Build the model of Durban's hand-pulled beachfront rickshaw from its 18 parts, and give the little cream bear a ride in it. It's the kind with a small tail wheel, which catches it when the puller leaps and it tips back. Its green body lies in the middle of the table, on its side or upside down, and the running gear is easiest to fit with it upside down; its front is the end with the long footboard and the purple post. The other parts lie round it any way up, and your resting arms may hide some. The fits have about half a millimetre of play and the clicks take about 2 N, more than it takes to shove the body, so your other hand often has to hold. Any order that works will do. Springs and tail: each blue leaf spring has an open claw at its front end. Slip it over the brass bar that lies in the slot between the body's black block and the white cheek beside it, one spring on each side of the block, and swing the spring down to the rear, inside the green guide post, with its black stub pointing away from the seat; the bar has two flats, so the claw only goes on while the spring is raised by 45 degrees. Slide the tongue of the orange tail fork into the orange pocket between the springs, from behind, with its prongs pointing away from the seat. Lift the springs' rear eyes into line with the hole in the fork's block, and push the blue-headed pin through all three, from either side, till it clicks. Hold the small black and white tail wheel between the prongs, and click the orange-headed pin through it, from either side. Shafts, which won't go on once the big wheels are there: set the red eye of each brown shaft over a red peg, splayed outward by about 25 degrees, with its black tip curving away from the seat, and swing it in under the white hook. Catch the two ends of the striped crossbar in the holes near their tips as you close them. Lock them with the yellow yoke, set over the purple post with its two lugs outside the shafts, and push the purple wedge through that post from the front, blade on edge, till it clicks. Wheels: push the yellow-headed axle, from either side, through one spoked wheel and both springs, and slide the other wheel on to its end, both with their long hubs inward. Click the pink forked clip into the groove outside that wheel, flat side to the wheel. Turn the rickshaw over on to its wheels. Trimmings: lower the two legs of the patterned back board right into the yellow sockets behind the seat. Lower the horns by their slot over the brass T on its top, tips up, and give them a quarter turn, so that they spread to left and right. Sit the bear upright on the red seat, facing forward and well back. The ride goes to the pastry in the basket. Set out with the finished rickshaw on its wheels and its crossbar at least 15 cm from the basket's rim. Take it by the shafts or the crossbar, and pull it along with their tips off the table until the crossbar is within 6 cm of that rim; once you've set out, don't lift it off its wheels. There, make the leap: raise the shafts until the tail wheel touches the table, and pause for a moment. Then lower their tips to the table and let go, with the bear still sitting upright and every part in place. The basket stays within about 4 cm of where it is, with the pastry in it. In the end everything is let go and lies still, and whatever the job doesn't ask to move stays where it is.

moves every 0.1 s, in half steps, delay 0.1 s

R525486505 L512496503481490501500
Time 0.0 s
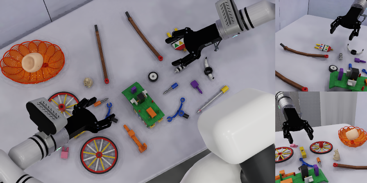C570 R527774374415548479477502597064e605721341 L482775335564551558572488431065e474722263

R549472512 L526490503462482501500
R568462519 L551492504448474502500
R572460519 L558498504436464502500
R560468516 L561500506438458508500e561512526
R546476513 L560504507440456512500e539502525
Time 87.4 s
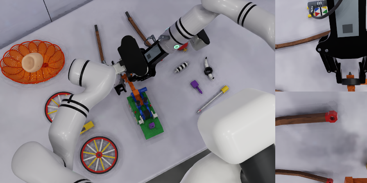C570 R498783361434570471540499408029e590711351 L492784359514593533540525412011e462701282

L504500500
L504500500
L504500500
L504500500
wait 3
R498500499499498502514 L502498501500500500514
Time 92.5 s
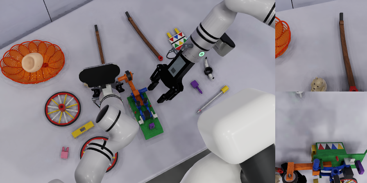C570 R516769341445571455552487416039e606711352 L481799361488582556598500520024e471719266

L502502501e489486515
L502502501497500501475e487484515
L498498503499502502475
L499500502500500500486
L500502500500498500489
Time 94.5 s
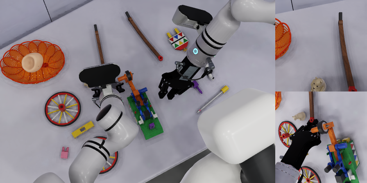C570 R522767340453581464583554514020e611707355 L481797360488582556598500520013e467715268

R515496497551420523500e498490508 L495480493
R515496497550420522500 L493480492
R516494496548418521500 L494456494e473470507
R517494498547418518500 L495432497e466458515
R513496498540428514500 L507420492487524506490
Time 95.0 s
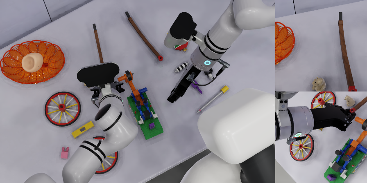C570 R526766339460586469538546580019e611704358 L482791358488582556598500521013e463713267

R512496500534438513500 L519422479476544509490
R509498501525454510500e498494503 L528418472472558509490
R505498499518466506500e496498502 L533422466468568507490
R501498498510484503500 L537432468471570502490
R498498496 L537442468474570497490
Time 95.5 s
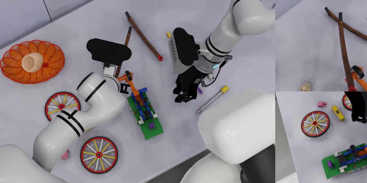C570 R529765339465590475486521597019e610700360 L489771351506593537595506470013e453688278

L542458464476570493490
L544468463478570490490
L547484463481572485490
L550494462484572479490
L546506464487562479490
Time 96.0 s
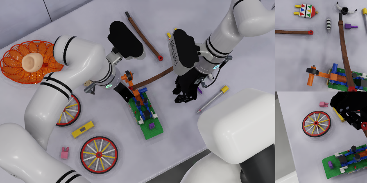C570 R529765339465591476485520597019e610700360 L499763341528596507554491416013e456679286

L543512469491554479490
L535516476494540483490
L527518481494528487490
L517510491497514494490
L511502497
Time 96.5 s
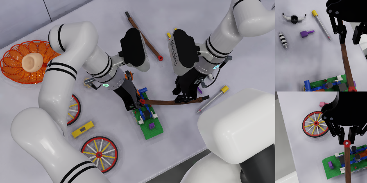C570 R529765339465590476485520597019e610700360 L506767335539591488516480403013e463684293

L504498500
hold
hold
R492522493497500501500
R484542488
R485540489
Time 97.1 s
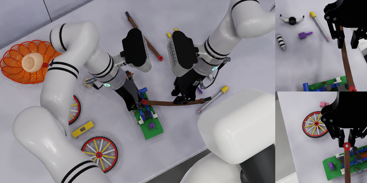C570 R528768338465590475485521597019e610702360 L506767335540591488515480403013e464684294

R487526490
R493514496
R498506499
hold
hold
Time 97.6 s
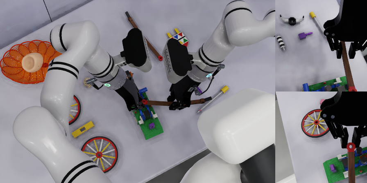C570 R526773336465590475485521597019e608705358 L507767335540591488515480403013e464684294

hold
R500502500
R500502500501500503481
R500502500499500502481
R500500500500500500490
R500500500500500500493
R500500500500500500493
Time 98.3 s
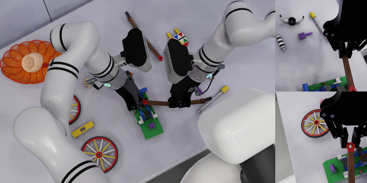C570 R526773336464590475485521597008e609705357 L507767335540591487515480403013e464684294

R500500500500500500493
L499500502500500500514
L499500502500500500510
L495488501500500500508
L489478503
L480460507
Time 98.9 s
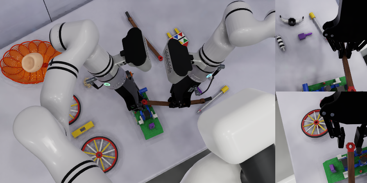C570 R526773336464590475485521597008e608705358 L506765335540591487515480403021e464684293

L474448508
R491470492 L475480507509490492500
R484438484 L480518502516482484500
R489430480502522485492 L473552494523472476506
R502440480500546468492 L473560498529468470506
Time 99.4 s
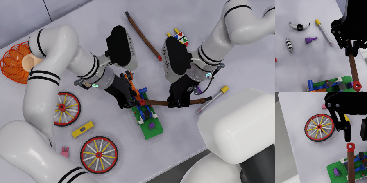C570 R525766334466591476491523597008e604703359 L502762336548588498520487403022e458685286

R515480486505558459492 L469558494523468472496
R524516491509566457493 L473552494520472474494
R530556492513570457493 L484536495515480479495
R527578493517570459493e420540447 L490530494509484484500
R512588484512542475493e449546448 L496514500505490491500
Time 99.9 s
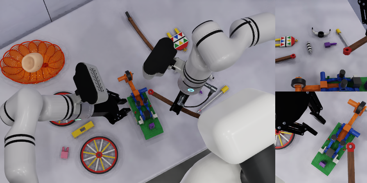C570 R531769332492600495556509582008e584699359 L497773336563573526538499408021e452700264

R493588473505516491493 L498506499
R485570478
R487552483
R492526491
R498508496e495494501
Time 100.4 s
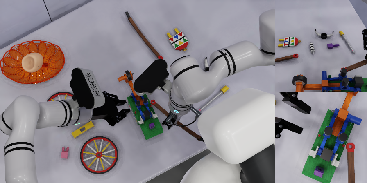C570 R530786328499600500567501574008e577707350 L496774336564571528541499409020e453702262

Re496490507
hold
hold
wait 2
L525510512
L550518525
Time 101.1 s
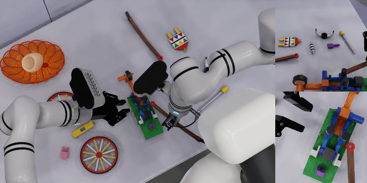C570 R529787328499600499567501574008e577707350 L497775336564571529542499409020e453702262

L551522520
L532522512
L512516503
L503508499
L498504499
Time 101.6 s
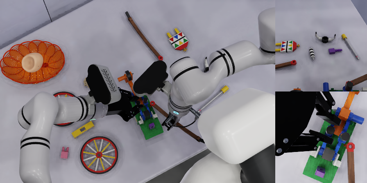C570 R529787328499600499567501574008e577707350 L505778340564571529542499409020e456706265

L498504499
hold
hold
L501502498500502500480
L501502498500502500480
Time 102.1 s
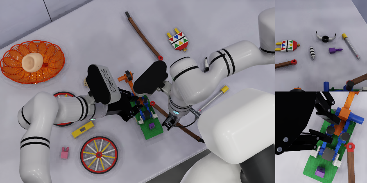C570 R529787328499600499567501574009e577707350 L505779340564571529542499409016e456706265

L501502498500500500490
L501500498500500500491
L501500498500500500491
L500500500500500500491
hold
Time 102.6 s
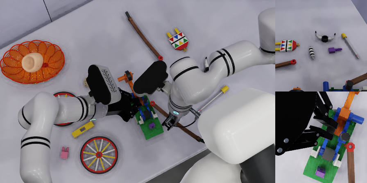C570 R529787328499600499567501574009e577706350 L505779340564571529541499409010e456706265

R497502498504498500492
R492504498508498502492
R493506496505496503492
R496506495e496488507
R498506496e496486511
R499504502
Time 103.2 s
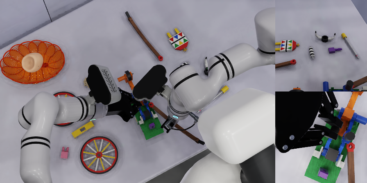C570 R529788328498600503566499575008e576706350 L505779340564571529541499409010e456706265

R501506503
R500508500
R500508500
R498508499e496488507
R500510500e493486508
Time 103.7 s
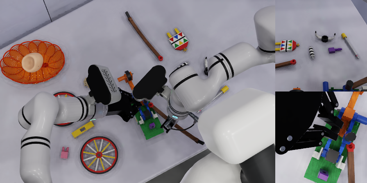C570 R529790328498600503566499575008e576705351 L505779340564571529541499409010e456706265

R499508502
R500504500
hold
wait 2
R496500495498508499508
R493500492497516498500
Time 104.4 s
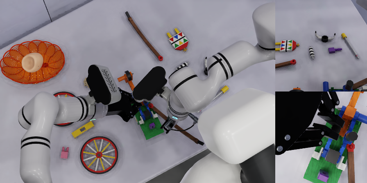C570 R528791328498600502567499574008e575704352 L505779340564571529541499409010e456706265

R492500491498518499500
R492500491501518498500
R491500492501518498500e481490496
R489498491498518499500e482486499
R489498491498518499500
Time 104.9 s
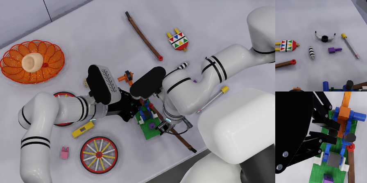C570 R526791326499600502578499562009e572704350 L505779340564571529541499409010e456706265

R489498491497518498500
R494498494498510499500
R494498494500510500500
R491498492500514500500e484484500
R493500496500510500500e484480504
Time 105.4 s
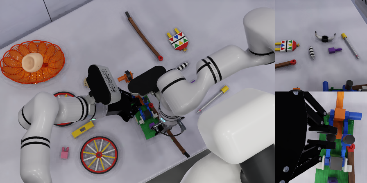C570 R524791324500600500586500551009e569703349 L505779340564571529541499409010e456706265

hold
hold
hold
hold
R500498500500500500490 L500500500500500500514
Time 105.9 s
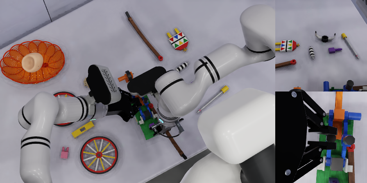C570 R523791324500600500587500549009e568701349 L505779340564571529541499409010e456706265

L500500500500500500510
L493492496500500500507
L487486495
R498500499500500500514e490482506 L477474491
R500500500500500500511e489478507 L472466488
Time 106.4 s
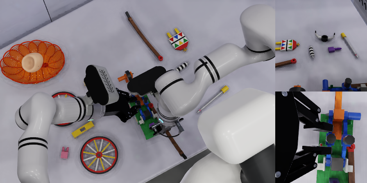C570 R523791324500600500588500548009e568700350 L503777339564571528541499409019e455705264

R499488502500500500508 L466490467
R500480500 L464516447
R501466498 L469526445
R501456498 L477518459
R500448521505498503500 L489506480
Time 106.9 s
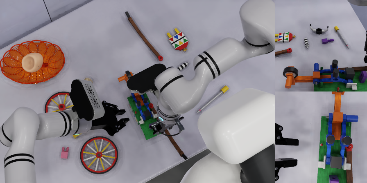C570 R523785324500600500588500548018e567696352 L495778329564571528541500409019e453704257

R499444541510498506500 L495500493
R497440577519498511500 L501496503
R496438599524496514500
R495456620529496517500
R496476627530496520500
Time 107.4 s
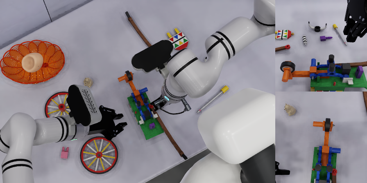C570 R522771340490598514586501551018e571688359 L494779328564571528541499409019e453704255

R499512625530496520500
R500536620528496519500
R502562605526496515500
R499576597524496514500e556558491
R502582573517496510500e545562482
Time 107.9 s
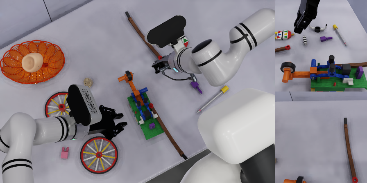C570 R520777371473588539584501555018e585690364 L494778328564571529541499409019e453704255

R503580550511498509500
R499564530508496507500
R499550518505496503500
R496528502
R499512495
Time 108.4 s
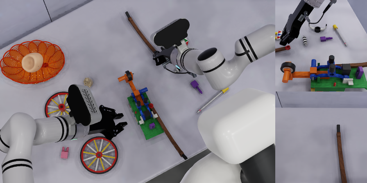C570 R521792383468582548583500556018e592701360 L495778328564571529541499409019e453704255

R498506492
R500504493
R500504493
R499504495
R498502496
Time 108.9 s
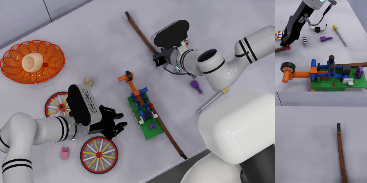C570 R520792383468582548583500556018e592702359 L495778328564571529541499409019e453704255

hold
hold
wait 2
R497512505
R491522511
R491522508
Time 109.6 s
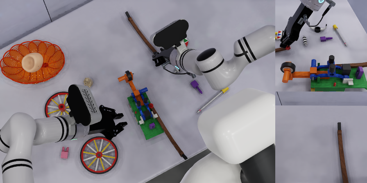C570 R520794384468582547583500556018e591701359 L495778328564571529541499409019e453704255

R490516501
R492514502
R491514504
R491514504
R491514504
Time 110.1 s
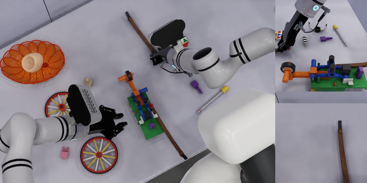C570 R519798386468582547583500556018e589703358 L495778328564571529541499409019e453704255

R493510500
R496504495
R497502494
R498502496
R498502496
hold
R499500497499500502482
